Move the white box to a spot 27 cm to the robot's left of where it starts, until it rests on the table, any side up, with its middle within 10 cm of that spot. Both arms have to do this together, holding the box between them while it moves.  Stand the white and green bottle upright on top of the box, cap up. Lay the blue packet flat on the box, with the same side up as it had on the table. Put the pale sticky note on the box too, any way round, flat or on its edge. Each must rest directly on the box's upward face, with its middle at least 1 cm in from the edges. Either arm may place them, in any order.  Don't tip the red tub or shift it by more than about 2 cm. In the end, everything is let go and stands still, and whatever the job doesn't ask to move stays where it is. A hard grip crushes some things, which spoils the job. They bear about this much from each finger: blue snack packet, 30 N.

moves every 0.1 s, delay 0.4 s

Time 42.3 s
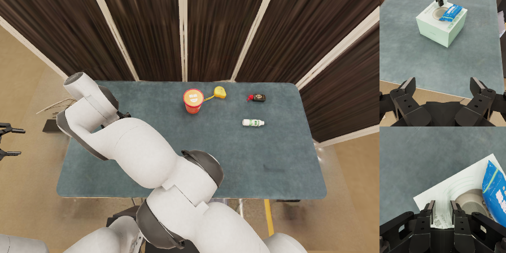C569 R423681312517597481423501436024e499593247 L330655289563576514521500402085e389561234

R542455511502496505540
R565472516503493508539
R582488519504491510527
R592499517504490511516
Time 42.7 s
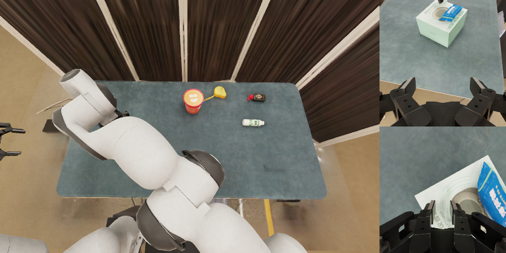C569 R422677313516597481423500436024e500592246 L330655289563576514521500402085e389561234

R595503513504490512500
R594503509504490512500
R591502507505490513500
R588500504505490513500
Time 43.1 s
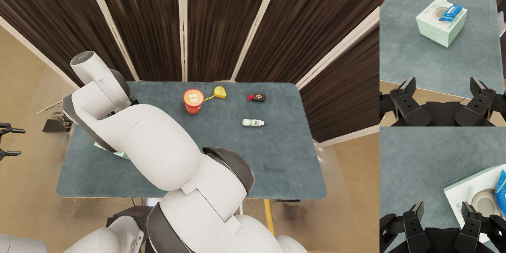C569 R437665324508599488429497430062e511576245 L330655289563576514521500402085e389561234

R587500503505490513500
R587499501505490513500
R586499500506490513500
R586499499506490513500
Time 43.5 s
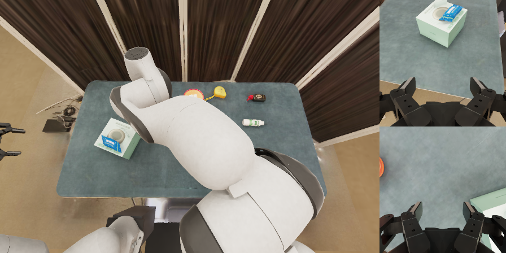C569 R461666332497600493437493423064e526563242 L330655289563576514521500402085e389561234

R585500498507491513500
R584502497507491513500
R583504497507491513500
R581509495506490513500
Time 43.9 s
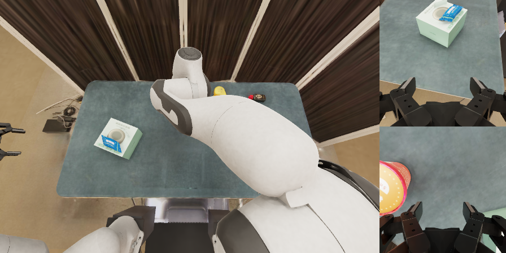C569 R491666338482598498449489415064e540555238 L330655289563576514521500402085e389561234

R580513495506490513500
R579518493506490513500
R578523492505490514500
R577529492505490514500
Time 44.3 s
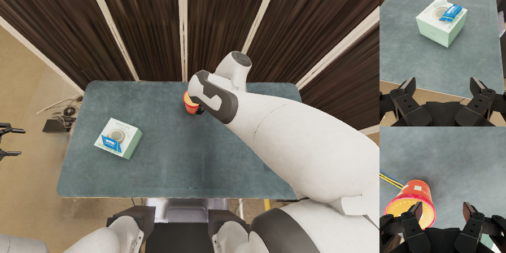C569 R518666341468595502461489409064e550552235 L330655289563576514521500402085e389561234

R577534494505490514500
R576536497505490514500
R576536501505490514500
R576535503505489515500
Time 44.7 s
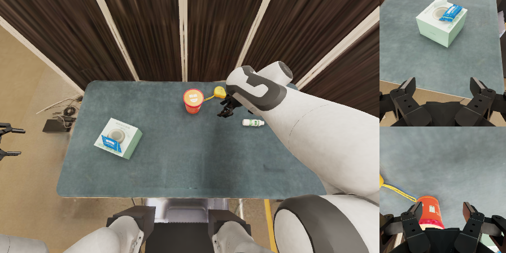C569 R544670340456590505473491404064e559552236 L330655289563576514521500402085e389561234

R577535505505489515500
R578535506505490515500
R579536506506490515500
R555529507504493511500
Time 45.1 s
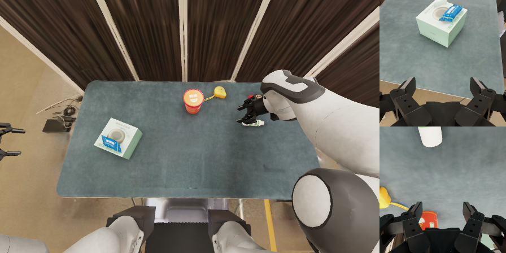C569 R568679336444583504485495401064e571558242 L330655289563576514521500402085e389561234

R531521507501495507500
R509512506499497503500
R496505506499497501500
R493501503
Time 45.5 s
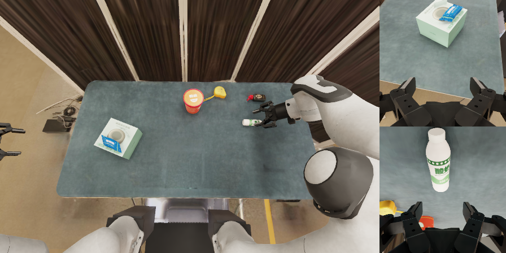C569 R592687336432574503495500400064e585570249 L330655289563576514521500402085e389561234

R495501501
R498503498
R502504497
R504504496
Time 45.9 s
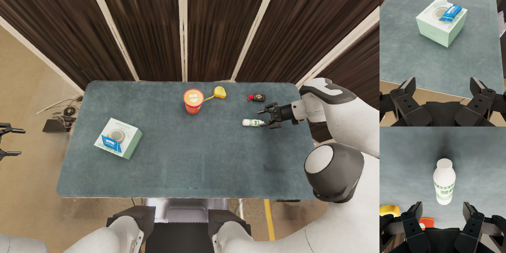C569 R598690338429570503497502400064e591578252 L330655289563576514521500402085e389561234

R504504497
R502503499
hold
hold
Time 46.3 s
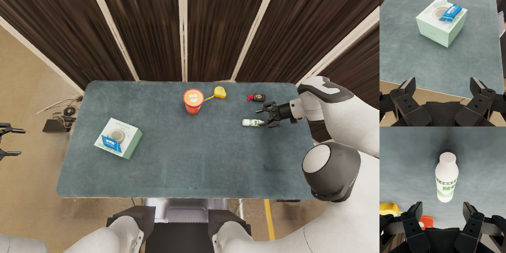C569 R596690338429570502499502400064e590578252 L330655289563576514521500402085e389561234

hold
hold
hold
hold
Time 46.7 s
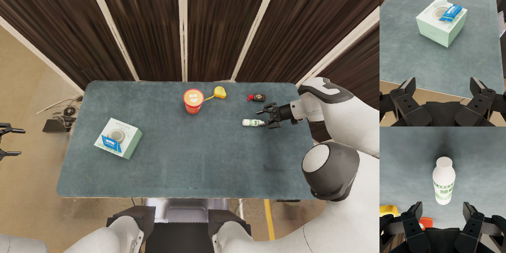C569 R597691337429570502499501400064e590578252 L330655289563576514521500402085e389561234

R500520498
R499539497
R499542498
R499538500
R500523503
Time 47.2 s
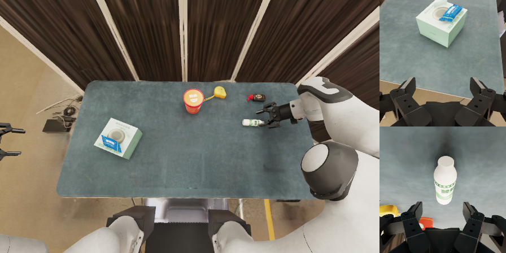C569 R597691338429570501499501400064e590579253 L330655289563576514521500402085e389561234

R501509505
R501500506503500499500
R501497506503500499500
R500498505503500499500
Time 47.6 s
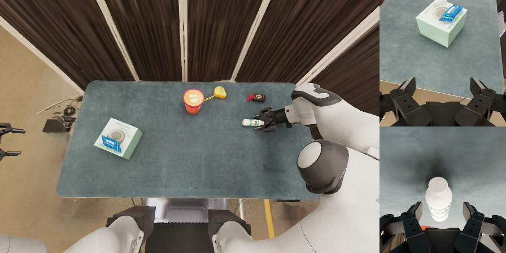C569 R596702335429570499498498400064e591583255 L330655289563576514521500402085e389561234

R499499503
R499499502502500499462
R498499501502500500462
R498498500501501500463
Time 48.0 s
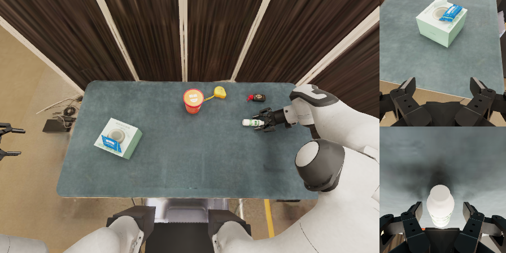C569 R597703336429570500499498400064e592585256 L330655289563576514521500402085e389561234

R498498500501501500478
R498498499501501500492
R498498499501501501492
R498481499500501501492
